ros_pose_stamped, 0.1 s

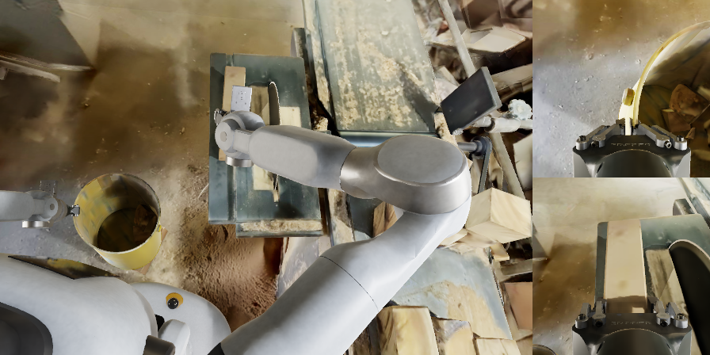R 596 -41 74, 62 23 -75, 29 -96 -5, 54. L 298 429 -415, 26 9 -96, 35 -94 1, 7. Camera 76 -183 884, 42 0 -91, 29 -95 13
right_pose: {position: {x: 0.5962, y: -0.0407, z: 0.0739}, orientation: {x: -0.926, y: -0.127, z: -0.346, w: 0.077}}
right_gripper: {position: 0.0536}
left_pose: {position: {x: 0.2983, y: 0.4285, z: -0.4153}, orientation: {x: -0.975, y: -0.176, z: -0.135, w: 0.020}}
left_gripper: {position: 0.0070}

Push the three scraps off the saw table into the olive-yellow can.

right_pose: {position: {x: 0.5962, y: -0.0409, z: 0.0738}, orientation: {x: -0.927, y: -0.126, z: -0.346, w: 0.076}}
right_gripper: {position: 0.0252}
left_pose: {position: {x: 0.2834, y: 0.4288, z: -0.4197}, orientation: {x: -0.977, y: -0.171, z: -0.125, w: 0.023}}
left_gripper: {position: 0.0000}
